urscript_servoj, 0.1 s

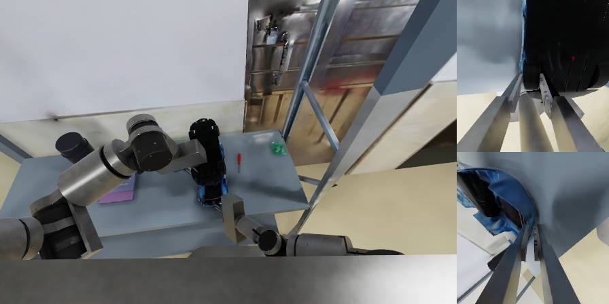R joints 115 -108 -9 28 -46 -23 38, 369 45 22, 57 52 -64, -71 -9 -70, 7. L joints -116 -102 148 -87 -14 95 -73, 433 120 191, 16 -22 -96, 15 -96 25, 21. Torso joints 10. Base. Camera 83 1 826, 55 0 -83, -1 -100 -1
servoj([2.0044, -1.8926, -0.1625, 0.4841, -0.8063, -0.4015, 0.6656]) # right
rq_move(232) # right
servoj([-2.0201, -1.7869, 2.5869, -1.5247, -0.2402, 1.6568, -1.2773]) # left
rq_move(186) # left
set_torso([0.010])
set_base([0.000, 0.000, 0.0000])

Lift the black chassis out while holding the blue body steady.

servoj([2.0046, -1.8924, -0.1627, 0.4854, -0.8022, -0.4015, 0.6606]) # right
rq_move(198) # right
servoj([-1.9679, -1.7367, 2.5454, -1.6129, -0.2649, 1.5915, -1.2410]) # left
rq_move(255) # left
set_base([0.000, 0.000, -0.0008])
